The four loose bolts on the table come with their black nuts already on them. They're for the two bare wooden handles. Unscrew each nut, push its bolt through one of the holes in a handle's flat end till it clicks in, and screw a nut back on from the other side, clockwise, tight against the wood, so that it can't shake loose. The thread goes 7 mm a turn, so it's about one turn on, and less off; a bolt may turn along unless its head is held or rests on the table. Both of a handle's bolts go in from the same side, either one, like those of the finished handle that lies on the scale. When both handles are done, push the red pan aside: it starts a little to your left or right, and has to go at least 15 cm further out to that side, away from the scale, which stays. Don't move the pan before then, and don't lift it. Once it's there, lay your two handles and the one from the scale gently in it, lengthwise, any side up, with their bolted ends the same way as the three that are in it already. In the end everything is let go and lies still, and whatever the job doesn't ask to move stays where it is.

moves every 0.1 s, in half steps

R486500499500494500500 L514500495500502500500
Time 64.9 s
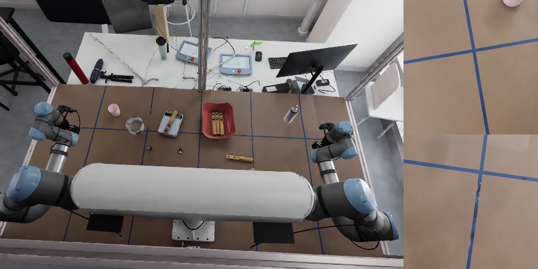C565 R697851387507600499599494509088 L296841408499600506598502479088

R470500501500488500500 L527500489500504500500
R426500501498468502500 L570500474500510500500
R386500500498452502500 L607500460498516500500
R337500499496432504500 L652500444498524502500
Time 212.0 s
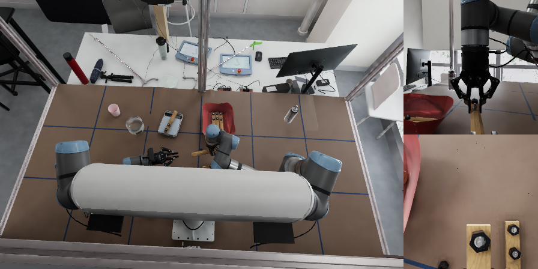C565 R520871389501600500526500403026 L468854376597512522522500403021

R514660503500488500490 L618670582477490580500
R506640501 L620684585478490584500
R502624500 L616686584478488584500
R500598500 L593662568482490568500
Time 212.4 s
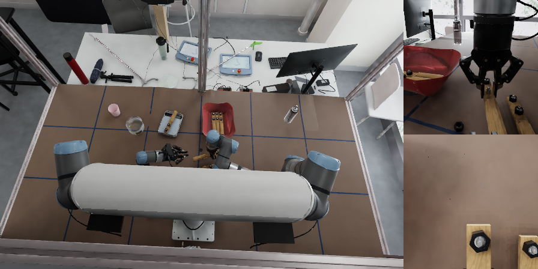C565 R521889389501600500530500404026 L482875385586545524527500404021

R500578500 L569634552485492554500
R500552500 L545592534491494535500
R500532500 L526558520494498521500
R500516500500500502515 L515532513497498510500
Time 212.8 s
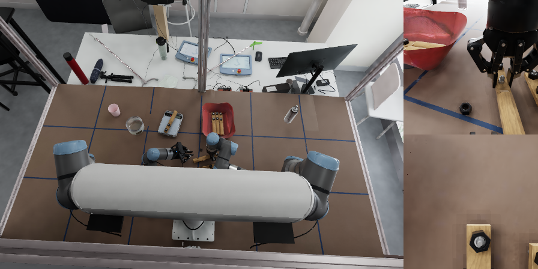C565 R521896389501600500530500404027 L489888390576560524530500404021

R498508500500498502515 L509516505
R498498500500500502515 L504506504
R498492500500500500515 L502502504
R498460500500500500514
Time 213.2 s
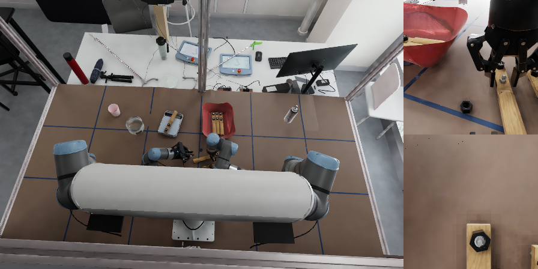C565 R521897389500600500530500405041 L489889390575561524530500405021

R500430498
R498404496500486500500
R500388496502474500500
R499406486500444500500
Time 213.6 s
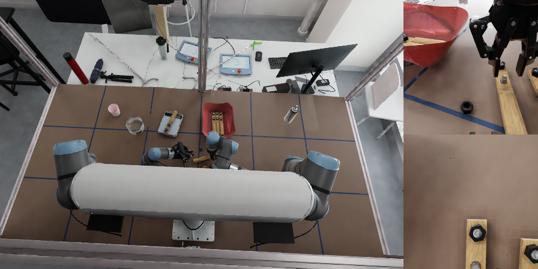C565 R521888388500600500535500406041 L489889391575561524530500405021

R498428478500416500500
R497452470500388500500
R499470464500366500500
R498484458500352500500
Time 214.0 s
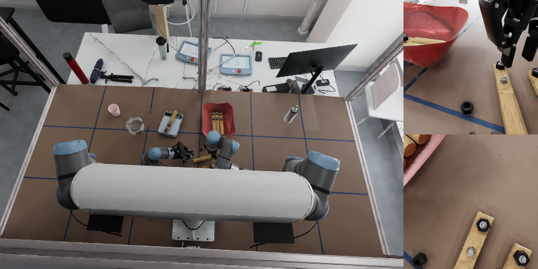C565 R520882385500600500570500429041 L489889391575562524530500405021

R498488456500344500500
R498492454500344500500
R500492456500346500500
R498496460500366500500
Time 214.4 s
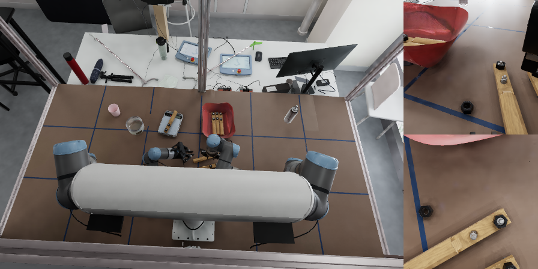C565 R520881380500600500599500486041 L489889391575562524530500405021

R499500466500384500500
R500508476500418500500
R499514484500446500500
R499510492500468500500
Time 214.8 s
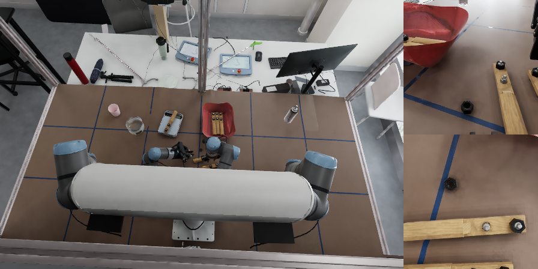C565 R520883376500600500597500525041 L489889391575561524530500405021

R500506496500484500500
R502504498500492500500
hold
hold
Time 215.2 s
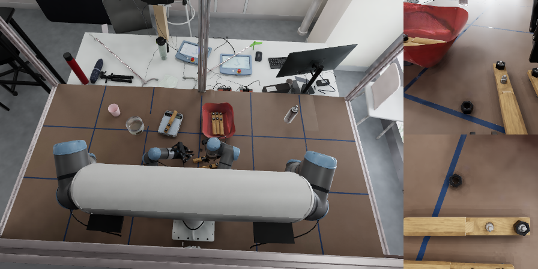C565 R520884376500600500596500530041 L489889391575561524530500405021

hold
R500496500
R500496500
R500496500
hold
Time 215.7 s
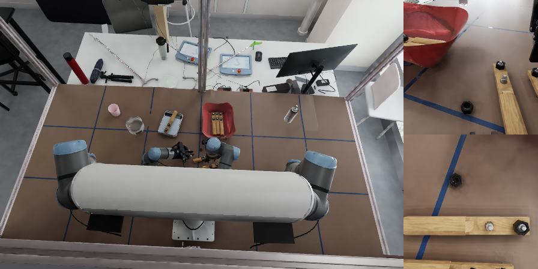C565 R520883376500600500595500530041 L489889391575561524530500405021

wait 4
R495500509500490500500
R490500517500480500500
R474500541500452500500
R459500562500426500500
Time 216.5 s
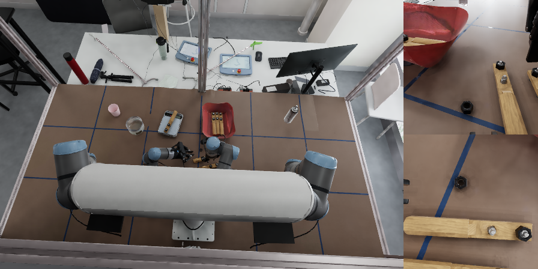C565 R519883378500600500592500538041 L489889391575561524530500405021

R444500587500394500500
R431500607500372500500
R426500615500362500500
R424500617500358500500
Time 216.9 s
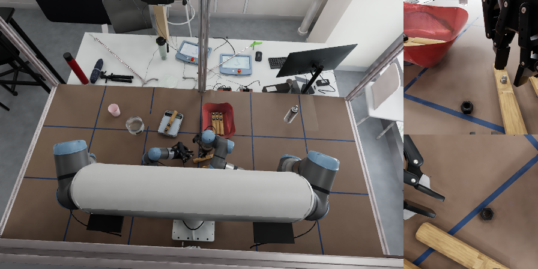C565 R511883389500600500563500577041 L489889391575561524530500405021

R435502602500376500500
R446506585500396500500
R463524558500430500500
R475540536500456500500
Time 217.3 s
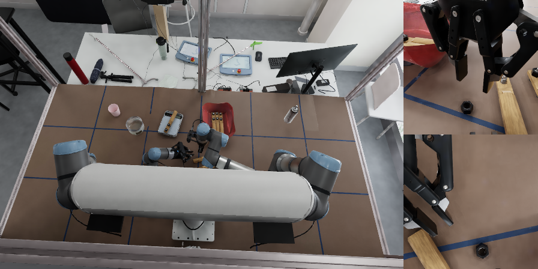C565 R505885400500600500523500597041 L489889391575561524530500405021

R486560521500476500500
R493576511498488500500
R496576504498494500500
R498572498
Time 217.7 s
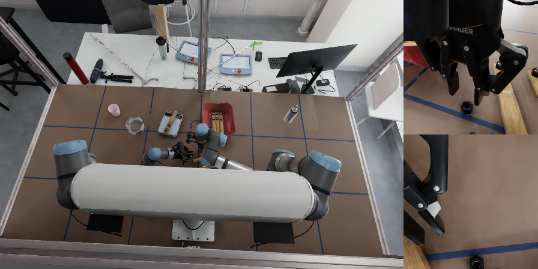C565 R504892402500600500516500599041 L489889391575561524530500405021

R498554498
R498538498
R498524498
R498514498
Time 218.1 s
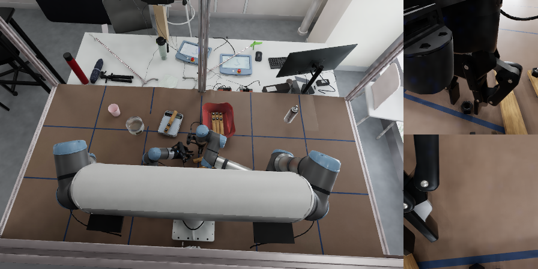C565 R504897402500600499516501599041 L489889391575561524530500405021

R498508496500500500460
R498506496500498500460
R498504496500500500460
hold
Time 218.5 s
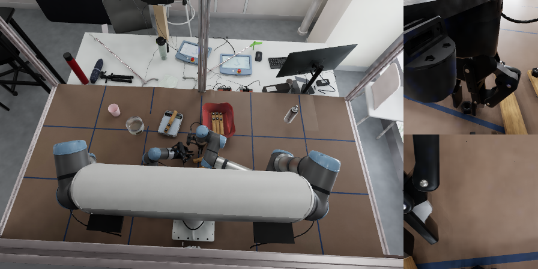C565 R503898402500600499515501599025 L489889391575561524530500405021

R498492500500500500469
R500482500500500500482
R500446500500498500482
R500412500500494502482
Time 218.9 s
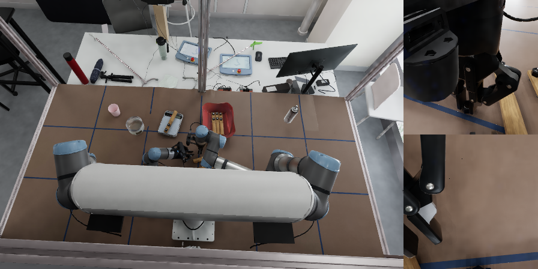C565 R503896401500600499515501599019 L489889391575561524530500405021

R517396490500476502490
R536392481500458500490
R572418455500424500490
R602444434500396500490
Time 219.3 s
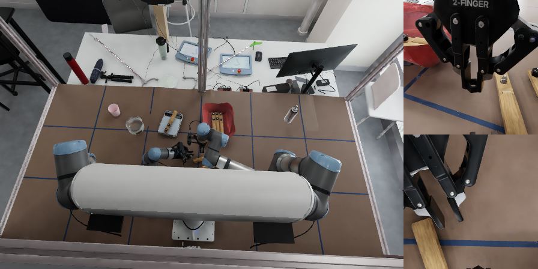C565 R506885399500600499498501600019 L489889391575561524530500405021

R608472430500372500490
R606494430500356500490
R577506447500346500490
R553514463500342500490
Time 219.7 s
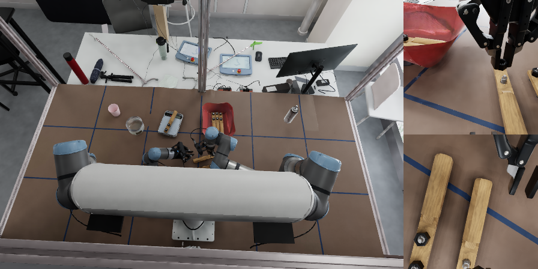C565 R518883391500600499444501583019 L489889391575561524530500405021

R530512479500340500490
R517508488500340500490
R510504495500338500490
R506502497500338500490
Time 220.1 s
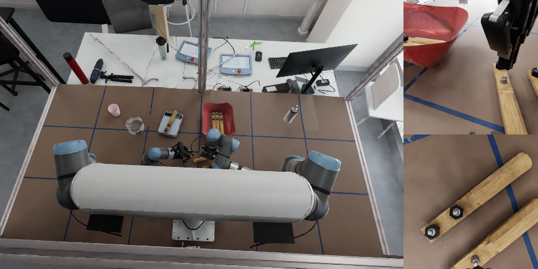C565 R520884389500600499404500529019 L489889391575561524530500405021

R506500499500338500490
R504500500500338500490
R504498500500338500490
R502498500500338500490
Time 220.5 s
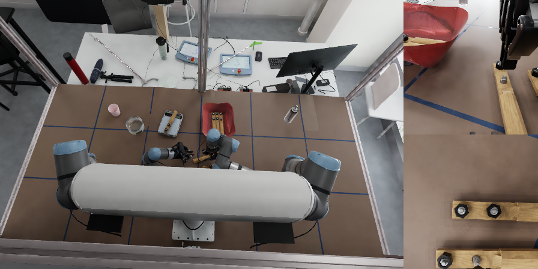C565 R521884389500600500408500462019 L489889391575561524530500405021

R502498500500338500490
R502498500500338500490
R502498500500338500490
R502498500500338500490
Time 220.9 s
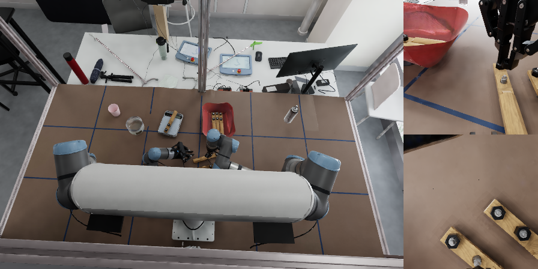C565 R521884389501600500452500412019 L489889391575561524530500405021

R500498500500340500490
R500498500500342500490
R500498500500362500490
R500496500500380500490
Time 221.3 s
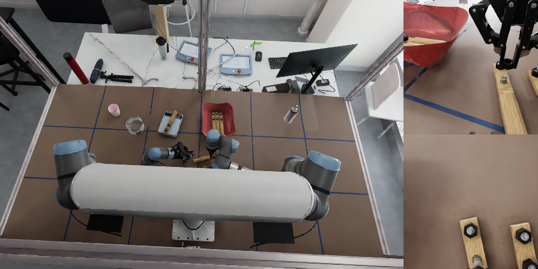C565 R521884389501600500515500401019 L489889391575561524530500405021

R502496500500414500490
R502496502500442500490
R502498502500466500490
R502498502500482500490
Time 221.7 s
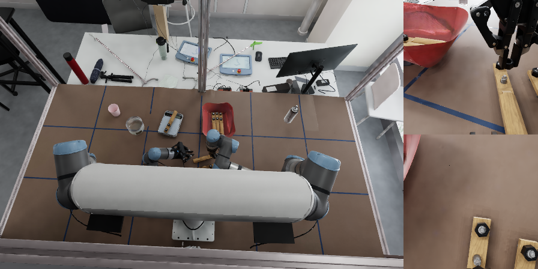C565 R521884389500600500543500410019 L489889391575561524530500405021

R502498502500492500490
hold
hold
hold
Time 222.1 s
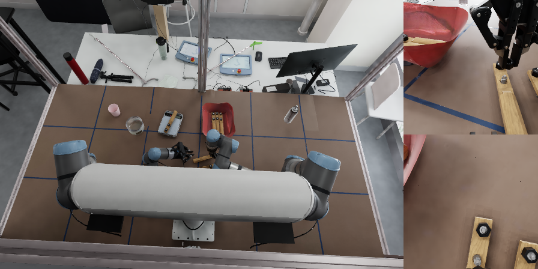C565 R521884389500600500546500411019 L489889391575561524530500405021

hold
hold
hold
hold
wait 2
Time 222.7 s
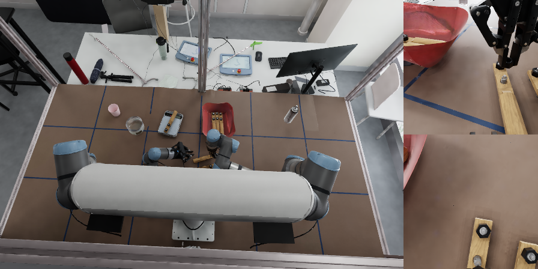C565 R521884389501600500545500411019 L489889391575561524530500405021

hold
R500502498500512500490 L512500495
R500502498500526500490 L523498490
R500502498500560500490 L523500490
R500500498500592500490 L521500490
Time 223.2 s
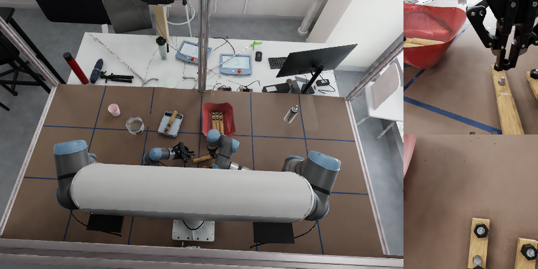C565 R521884389500600500535500406019 L491889390575562523530500405021

R498500498500618500490 L513508493
R498500500500636500490 L508516495
R498500500500632500490 L504530498
R498500500500624500490 L502540500
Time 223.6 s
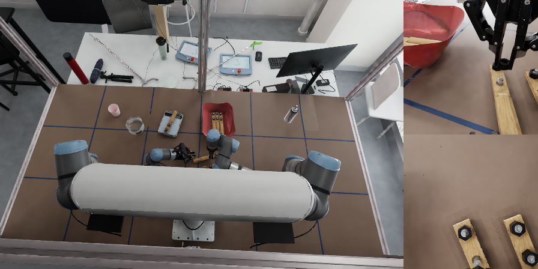C565 R521884389501600500483500401019 L492891389575562523530500405021

R498500500500600500490 L502542500
R498500500500576500490 L502540500
R498504500500550500490 L500530500
R498506500500530500490 L500520500
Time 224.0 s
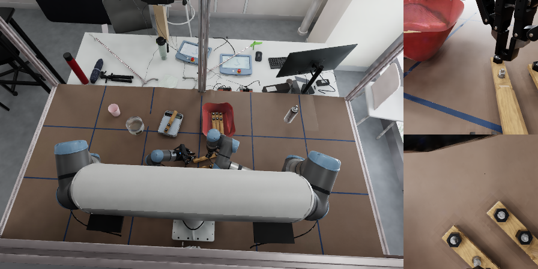C565 R521884389501600500450500413019 L492895389575562523530500405021

R498516502500516500490 L500512500
R498524500500508500490 L500506500
R498532500
R498538498
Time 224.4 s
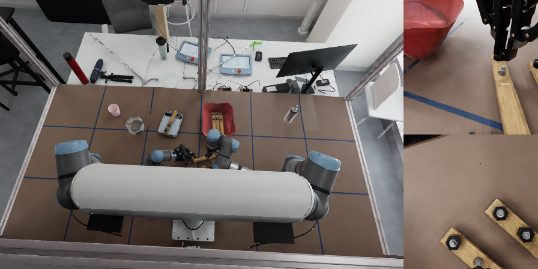C565 R521886389501600500445500416019 L492897389575562523530500405021

R498540498
R500538498
R500532498
R500528496
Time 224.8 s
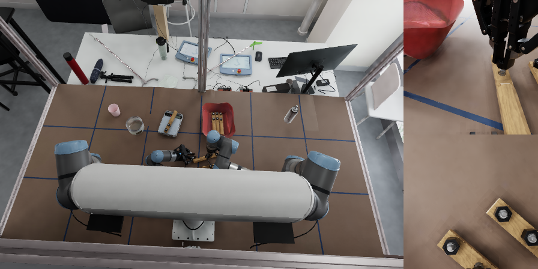C565 R521890389501600500445500416019 L492897389575561524530500405021

R502522496500516500490
R503518494500532500490
R503514494500568500490
R502510496500598500490
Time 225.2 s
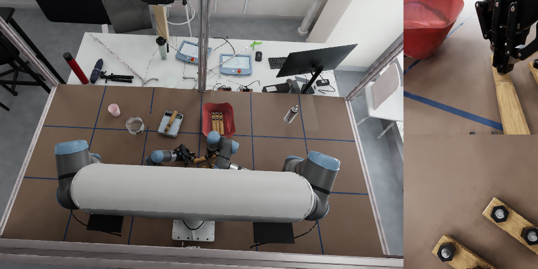C565 R521892389500600500434500425019 L492897389575561524530500405021

R500508496500626500490
R500506496500642500490
R500506496500652500490
R500506496500658500490
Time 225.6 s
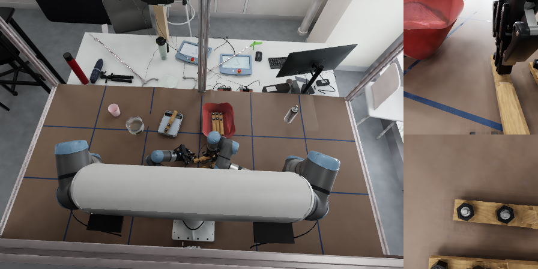C565 R521893389500600500404500472019 L493897389575561524530500405021

R500506496500660500490
R500506496500660500490
R500506496498660500490
R499506494498660500490
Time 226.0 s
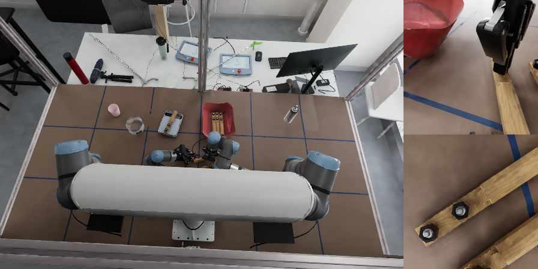C565 R522893389500600500408500538019 L492897389575561524530500405021

R499506494498662500490
R500504496498662500490
R500504496498662500490
R500504496500662500490
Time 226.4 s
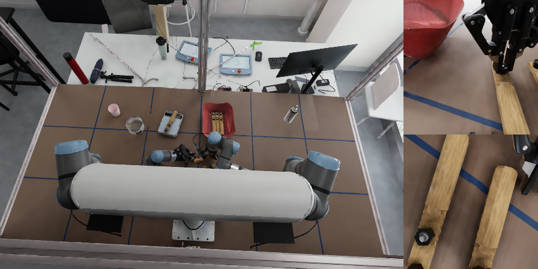C565 R522893389500600500453500588019 L492897389575561524530500405021

R500504496500662500490
R500504496500660500490
R500504496500660500490
R500504496500660500490
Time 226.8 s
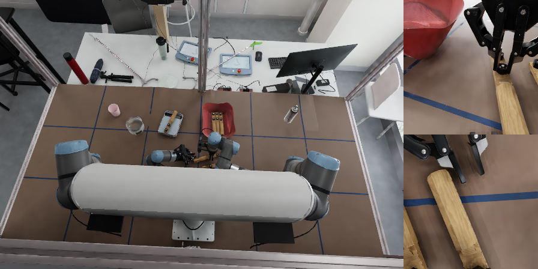C565 R522893389500600500519500598019 L492897389575561524530500405021

R498504496500662500490
R498504496500662500490
R498504496500662500490
R498504496500660500490
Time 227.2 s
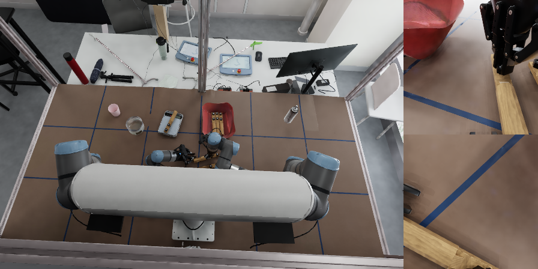C565 R522893389500600500577500564019 L492897389575561524530500405021

R498504496500660500490
R498504496498660500490
R498504496498662500490
R498504498500662500490
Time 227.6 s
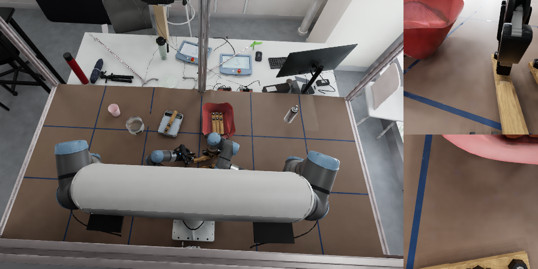C565 R522893389500600500600500501019 L492897389575561524530500405021

R498504498500662500490
R500504498500662500490
R498504498500660500490
R498504498500660500490
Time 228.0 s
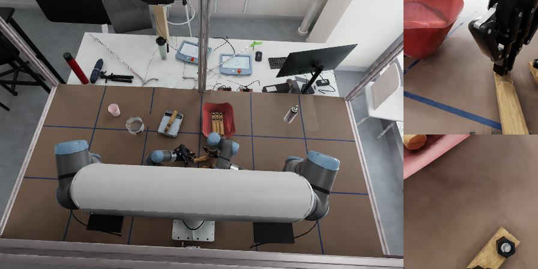C565 R522894389500600501578500438019 L492897389575561524530500405021

R498504498500642500490
R498502498500624500490
R498502496500586500490
R498502496500556500490
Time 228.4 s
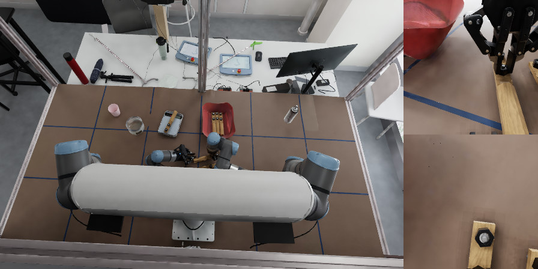C565 R522894389500600501536501407019 L492897389575561524530500405021

R498502496500532500490
R498502498500516500490
R498502498500506500490
R498502498
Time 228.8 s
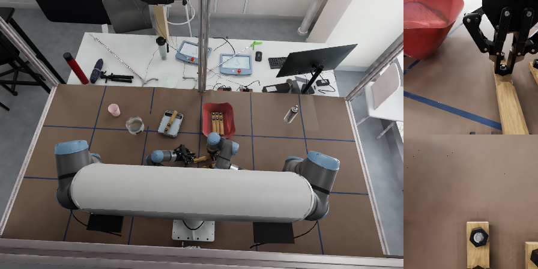C565 R522894389500600501526501403019 L492897389575561524530500405021

R498502496
R498502498
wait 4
R500502498498512500490
R500502498498526500490
R500502498498560500490
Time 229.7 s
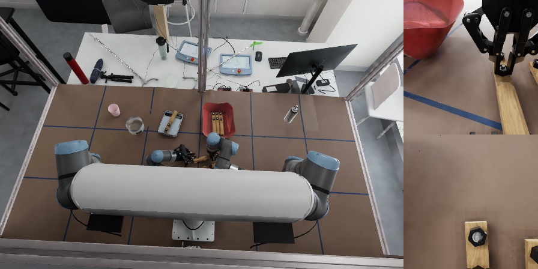C565 R521894389500600501521501402019 L492897389575561524530500405021

R502502498498592500490
R502502498500620500490
R504502500500640498490
R504502500500652498490
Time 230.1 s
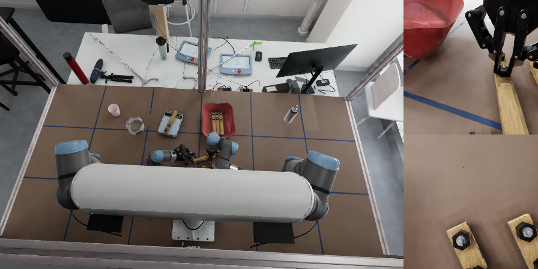C565 R521894389500600500476500403019 L492897389575561524530500405021

R504502500500656498490
R504502500500660500490
R504502500500660500490
R504502500500662500490
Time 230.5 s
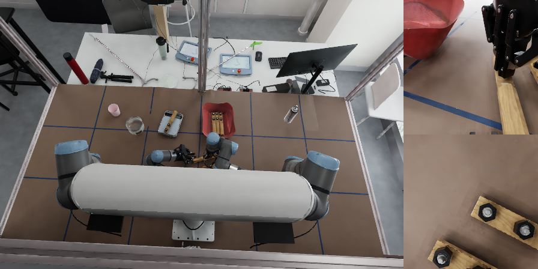C565 R521894388501600500421501439019 L492897389575561524530500405021

R504502502500662500490
R504502502500662500490
R506502501500660500490
R506502503500644500490
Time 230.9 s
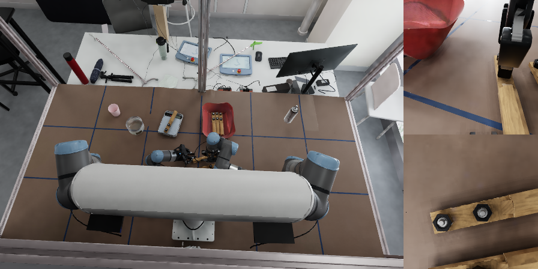C565 R521894388500600500400500502019 L492897389575561524530500405021

R506502503500628500490
R506500503500594500490
R506500503500562500490
R506500503500536500514
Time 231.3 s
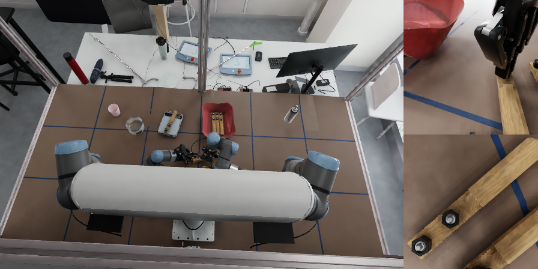C565 R521894388500600500410500544020 L492897389575561524530500405021

R506500503500518500512 L500500500
R506496503500508500512 L499500506
R506494503500504500512 L497500512
R506464503500502500511 L497500512
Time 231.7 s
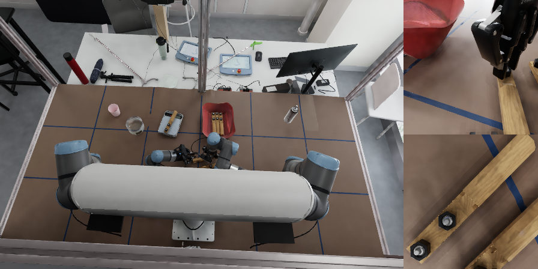C565 R521894388500600500413500550032 L492897390575562524530500405021

R502432504 L497500514
R502386504 L497498512
R502350504 L499498508
R494348523500508504500 L499498506
